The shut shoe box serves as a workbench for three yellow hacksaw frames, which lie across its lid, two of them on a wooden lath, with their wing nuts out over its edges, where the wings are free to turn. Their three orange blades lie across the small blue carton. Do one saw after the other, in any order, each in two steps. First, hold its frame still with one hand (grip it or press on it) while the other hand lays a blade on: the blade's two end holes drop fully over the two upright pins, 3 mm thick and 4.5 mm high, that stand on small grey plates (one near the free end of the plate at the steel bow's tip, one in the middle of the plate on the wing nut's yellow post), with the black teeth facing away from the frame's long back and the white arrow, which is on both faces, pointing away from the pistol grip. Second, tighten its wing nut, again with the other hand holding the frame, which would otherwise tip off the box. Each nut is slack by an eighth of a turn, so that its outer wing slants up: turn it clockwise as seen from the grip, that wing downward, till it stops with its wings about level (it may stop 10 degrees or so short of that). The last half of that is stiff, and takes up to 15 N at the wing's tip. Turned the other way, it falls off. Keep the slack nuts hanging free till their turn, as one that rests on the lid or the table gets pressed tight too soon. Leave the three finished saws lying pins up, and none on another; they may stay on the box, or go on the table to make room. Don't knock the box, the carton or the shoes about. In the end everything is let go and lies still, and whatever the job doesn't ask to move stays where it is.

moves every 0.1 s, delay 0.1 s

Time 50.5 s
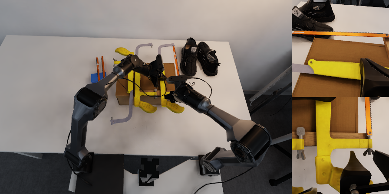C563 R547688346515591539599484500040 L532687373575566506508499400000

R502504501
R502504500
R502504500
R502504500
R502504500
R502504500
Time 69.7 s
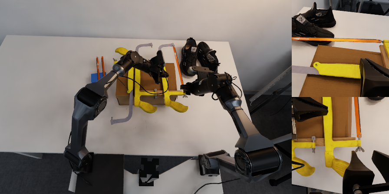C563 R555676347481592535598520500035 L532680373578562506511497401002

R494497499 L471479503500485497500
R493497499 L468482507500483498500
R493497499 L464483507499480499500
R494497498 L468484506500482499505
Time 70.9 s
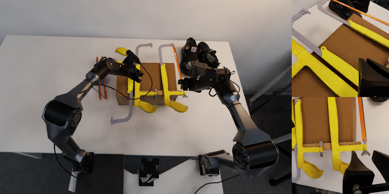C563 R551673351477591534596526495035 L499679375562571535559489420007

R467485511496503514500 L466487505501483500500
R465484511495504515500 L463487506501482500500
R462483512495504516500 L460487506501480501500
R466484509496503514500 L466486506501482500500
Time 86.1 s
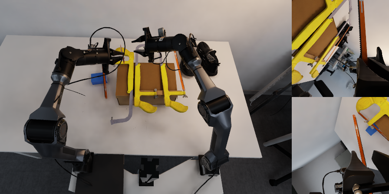C563 R491645388421547539518579442035 L480644375577543547511418557012

L523465495501492476490
L523465495501492476490
L514472495502494483490
L505480496503496491490
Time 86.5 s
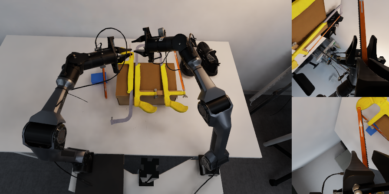C563 R491645388421547539518579442035 L489638374582525552486421560012

L499485497504498497490
L498488496504498499490
L498488496504499499490
L498488496504499499490
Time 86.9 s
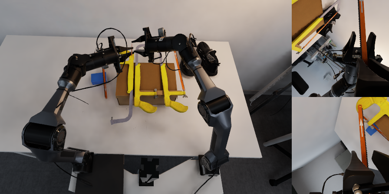C563 R491645388421547539518579442035 L490636375582522554481422560013

L498488495504499499490
L498488495504499499490
L498488495504499500490
L498488496504499500490
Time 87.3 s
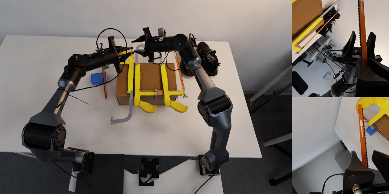C563 R491645388421547539518579442035 L490636375582521554481422560013

L498488495504499500490
L498488495504499500490
L498488495504499500490
R497506505 L498488495504499500490
R495511510499500499500 L498489496504499500490
R493515513498501499495 L498491496503500500490
R492518514497501499495 L499495498
R493517512497501499500 L499496499
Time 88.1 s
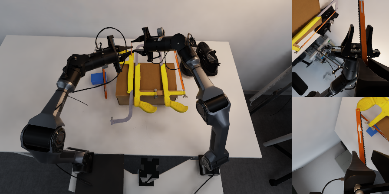C563 R490647390421547539518579441032 L489634374581520555480421558013

R494514510 L499496499
R494511508 L499496499
R495509506 L499496499
R495508506 L499496499
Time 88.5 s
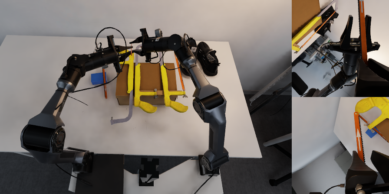C563 R488650392421548538518578440031 L489634374581520555480421558013

R495507506 L499497499
R494507506 L499497499
R494507506 L499497499
R495506505 L500497499
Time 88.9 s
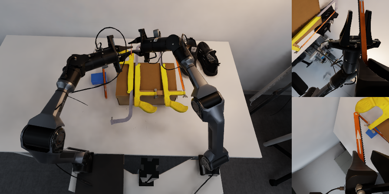C563 R486652393421548538519578440031 L489634374581520555480421558013

R498505504 L500498500
R499504504499501499470 L500498500
R500503504500501499470 L499498500
R499506502499500499484 L499498500
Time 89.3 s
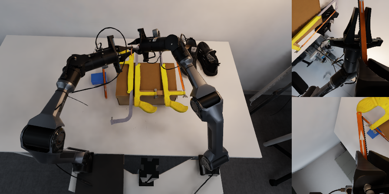C563 R486651394421547539518578441015 L490634373582520554481421558013

R499508501498500499489
R500509502498500499489
R499509502498500499489 L499498500
R499509502
R499509502
R499509501
R500508502
R499508501
R499508501
R499508501
R500508502
R500508501
R499508501
R500508501
R500508501
R500508501
R500508501 L500499500501500500521
R500508501 L500499500501500500521
R500508501 L500500500500499499515
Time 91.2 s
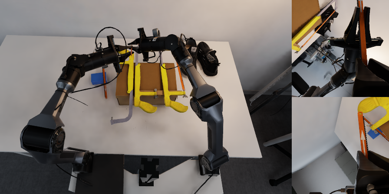C563 R486651394421547539518579441012 L489633373582519554482419556023

R500505500 L501503502497499498500
R501502500 L501505502496499498500
R501502500 L501507502496499499500
R500502499 L501507502496499499500
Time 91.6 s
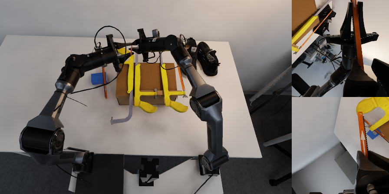C563 R485652394421548539518578440012 L489631373582518555482418554031

L491506497495500499500
L481505491495500499500
R508501498501499496490 L473504486495500499500
R515500497502498494490 L472504482495500499500
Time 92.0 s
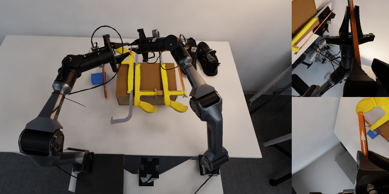C563 R485653394421548539518578439012 L485630372581518556481418553031

R519504500505496488490 L474506480494502499500
R521506504509495484490 L475508479494502499500
R520507507511494480490 L488514486500507503500
R519512510512493479490 L500520494506511506500
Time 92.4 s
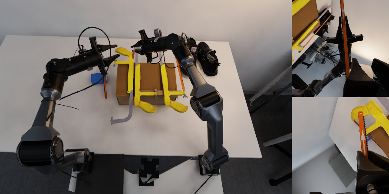C563 R490655394426556538530577444012 L475629367580517557481417552031

R519517510511493478490 L508524500511514509500
R519519510511493477490 L510526503511514509500
R519518510512493478490 L510528505511514509495
R518516510513493478490 L510528505511514509495
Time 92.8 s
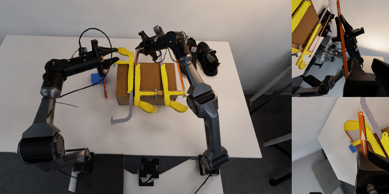C563 R496661398440570539555572457012 L476633366586517549499406535030

R516515509514493479490 L510527504512513509495
R515515510514493478490 L510526504512512509500
R515515510513492478490 L511525503512512510500
R516513511513493478490 L512526503512512510500
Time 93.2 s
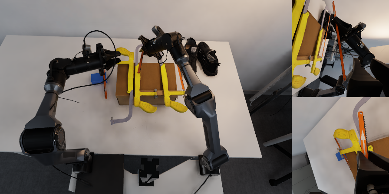C563 R501666400452576543571563469012 L477637367588519543512402518026

R517514511512493477490 L512526503512512511500
R517515510511493477490 L512526503513512512500
R517516510510492476490 L512526503513512512494
R517517510510492476490 L512526502513512512494
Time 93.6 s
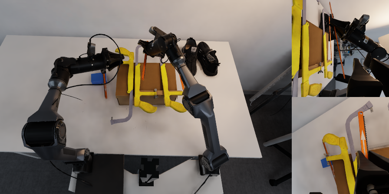C563 R505671403467580550587547482012 L480642368590522538526403496024

R518518510509492476490 L512526502512512512495
R517517511509493476490 L512526502512513513500
R516514512511493478490 L511526502512513513500
R515514512511493479490 L511527502512513513500
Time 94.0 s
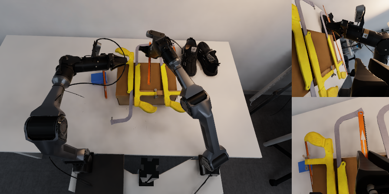C563 R511677405484583553597523493012 L483647369590528532537412472019

R512515511510494482490 L511527502512514513495
R509509510510495486490 L511528502512514513495
R505507508508496492490 L511528502512514513495
R503507506506497496490 L511528501511515513500
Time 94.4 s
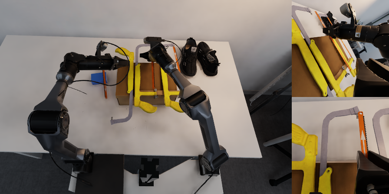C563 R515686407497581558600504500012 L485652370590535527544426449014

R502501504505498499490 L511527501511515513500
R501495503504499500490 L511527501511515513500
R500490503504500501490 L511528500511515512500
R500488503503500501490 L510528500511516512500
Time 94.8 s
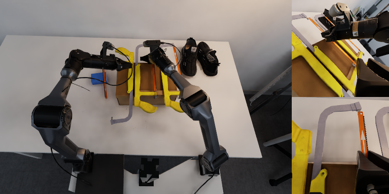C563 R516690408498580559600500503012 L488658371587544521544447427012

R500488502503500501490 L510528501511516512500
R500489502503500501490 L510528501510516513500
R500489502503500501490 L510528500510516513495
R500489502503500501490 L510529499510516513495
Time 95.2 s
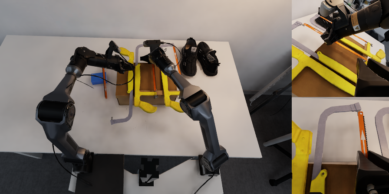C563 R516690408498580559600500503012 L491662373585551516537466413011

R500489502503500501490 L510529499509517512500
R500489502503500501490 L510529500509517512500
R500489502503500501490 L510529500508516512500
R500489502503500501490 L510529499507515512500
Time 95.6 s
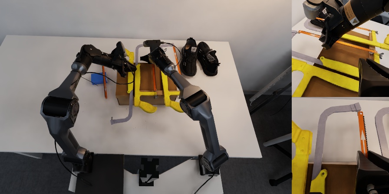C563 R516689408498580560600500503012 L493668374579560511521490403005

R500491502 L509529498505512510495
R500494502 L509528498503508507495
R500498501 L507526499500505505500
L506525500498502504500
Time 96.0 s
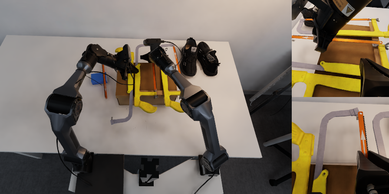C563 R516687408497579561600501503012 L495672373576564508510501400000

L505525499496500503500
L506525499495499502500
L506525499494499502500
L506525499494499502500
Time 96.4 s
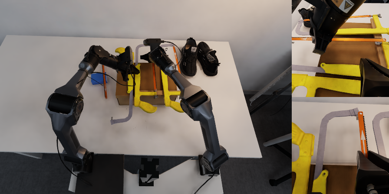C563 R516687408497579561600501503012 L497675374575566509507505400000

L505522498493499501500
L504520497493499501500
L503517497493498501500
L503516497493498501500
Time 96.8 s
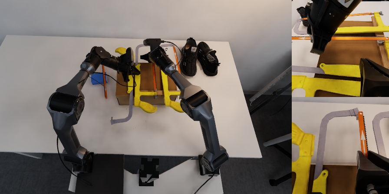C563 R516687408497579561600501503012 L497677374575566509507506400000

L503516497493498501500
L503515497493498501500
L503515497493498501500
L503515497493498501500
L503516497493499501500
L503516497493499501500
L502513497494499501500
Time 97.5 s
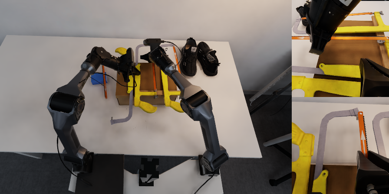C563 R516687408497579561600501503012 L498678374574566508506505400000

L501511497494498500500
L501510497494498500500
L501510497495498500500
L501509498495498500500
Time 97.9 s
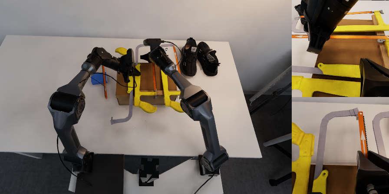C563 R516687408497579561600501503012 L498679373574567507506504400000

L501508498495498500500
L502507498495499500500
L502507498495499500500
L502507498496499500500
L502507499496498500500
L501507499496498500500
L502507498495499500500
L502507498495499500500
L502507498496499500500
L502507499496498500500
L502507499496498500500
L502507498495499500500
R500502502 L502513498495499500500
R500504504 L503517498495498500500
R500505504499500500490 L503518498496498499500
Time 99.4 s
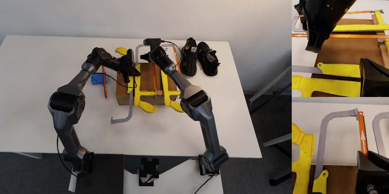C563 R516687408497578562600501503012 L497679373574567507507503400000

R501509505 L503519498496498499500
R502512505497499499490 L503518498496499499500
R503514504496499499490 L503517499496499500500
R503514502496499498490 L503516499495499500500
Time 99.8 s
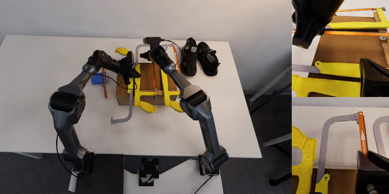C563 R515686411496577563600502503012 L498682373575566508508503400000

R503515499496500498490 L502515498495499500500
R503515498496500498490 L502515497495499500500
R503515498496500498490 L502515497496499500500
R503514498496500498490 L502513498496499499500
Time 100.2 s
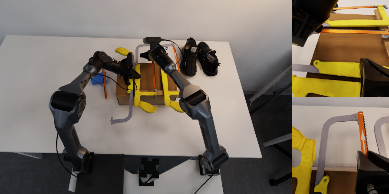C563 R515687411496578563600502504012 L498685373574566508507503400000

R503514498496500499490 L502511498496499499500
R503512498497500499490 L502510498495499500500
R503512498497500499490 L502509498495499500500
R503512498497500498490 L502509498495498500500
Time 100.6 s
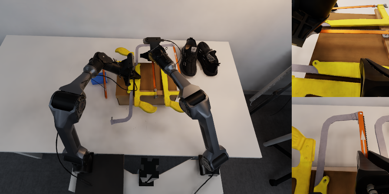C563 R515688411496578562600502504012 L498685373575566508507503400000

R503511498497500499490 L501509499496499500500
R503510498497500499490 L501508499496499500500
R503510498497500499490 L502508498496499500500
R503510498497500499490 L501508499496498500500
R503510498497500499490 L501508499496498500500
R503510498497500499490 L502508498496499500500
R503510498 L502508498495499500500
R502508499 L502508498495499500500
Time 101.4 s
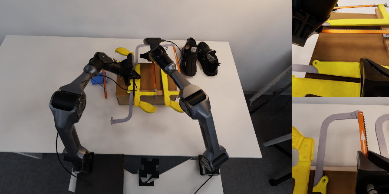C563 R515689411496579561600502504012 L498686373575566508507503400000

R501506499 L502508498496499500500
R500504499 L501508498496499500500
R500504499 L502508498496499500500
R500504499 L502507498496498500500
R500504499 L501507498496498500500
R500503499 L502508498496499500500
R500503499 L502507498496499500500
R500503499 L502507498496499500500
R500503499 L502507498496499500500
R500503499 L502507498496499500500
R500502499 L502507498496499500500
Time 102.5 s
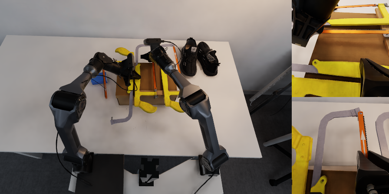C563 R516690411496579561600502504012 L498686373575566508507503400000

R501502499 L502507498496499500500
L501506498496499500500
L501505499497499500500
L500503499
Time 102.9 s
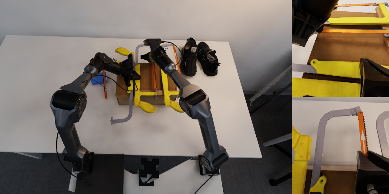C563 R516690411496580560600502504012 L498687373575566507508502400000

L500502499
hold
hold
hold
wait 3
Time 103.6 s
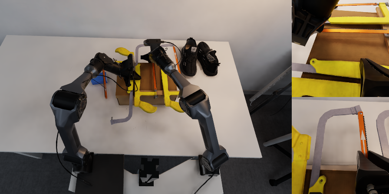C563 R516691411497580560600501504012 L498687373574566507508501400000

hold
R500500500
hold
R499501500
R499501501
R499501501
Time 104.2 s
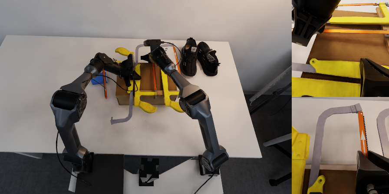C563 R516692410497580559600501504012 L498687373575566507508500400000

hold
R499500502
R499499502
R499499502
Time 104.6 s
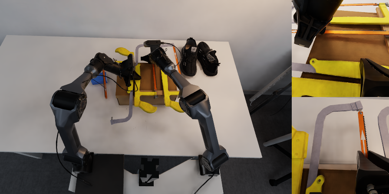C563 R516693410497581559600501504012 L498687373575566507508500400000

R499499502
R499500502
hold
hold
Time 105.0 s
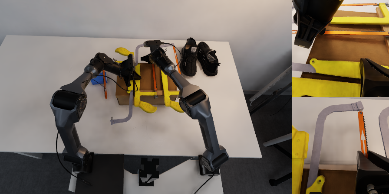C563 R516693410496580559600501504012 L498687373575566506508500400000

hold
hold
hold
hold
